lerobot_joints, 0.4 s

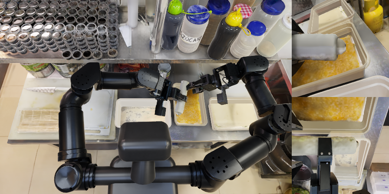R joints -73 -63 71 -71 13 -85 40, 418 -258 209, -1 70 -71, 0 71 70, 54. L joints 84 171 71 -89 -18 -20 -22, 383 -215 160, 0 -70 -71, 36 66 -66, 39. Camera -16 3 1067, 41 -2 -91, -1 -100 2
{"right_j1.pos": -72.7, "right_j2.pos": -63.5, "right_j3.pos": 71.2, "right_j4.pos": -70.8, "right_j5.pos": 12.6, "right_j6.pos": -84.9, "right_j7.pos": 39.9, "right_grip.pos": 51, "left_j1.pos": 84.1, "left_j2.pos": 170.6, "left_j3.pos": 70.8, "left_j4.pos": -88.5, "left_j5.pos": -18.4, "left_j6.pos": -20.4, "left_j7.pos": -21.7, "left_grip.pos": 37}

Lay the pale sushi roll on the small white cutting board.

{"right_j1.pos": -76.8, "right_j2.pos": -63.1, "right_j3.pos": 74.3, "right_j4.pos": -66.4, "right_j5.pos": 9.3, "right_j6.pos": -88.2, "right_j7.pos": 42.1, "right_grip.pos": 51, "left_j1.pos": 85.2, "left_j2.pos": 170.2, "left_j3.pos": 72.1, "left_j4.pos": -88.4, "left_j5.pos": -19.4, "left_j6.pos": -20.9, "left_j7.pos": -22.9, "left_grip.pos": 34}
